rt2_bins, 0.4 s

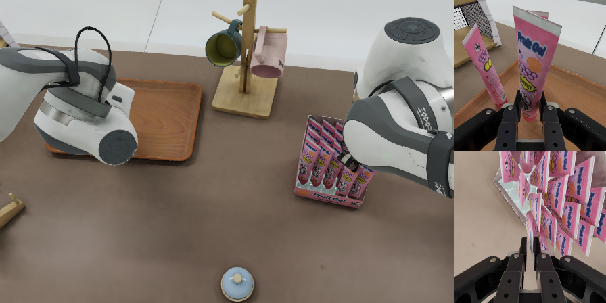R 483 -195 153, 3 -2 -100, 75 -66 3, 11. L 643 422 85, 71 50 -50, 58 -82 1, 25. Camera 2 2 851, 57 7 -82, 12 -99 -1

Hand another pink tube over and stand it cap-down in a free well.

0 128 128 137 128 128 128 222 111 90 146 127 129 110 254
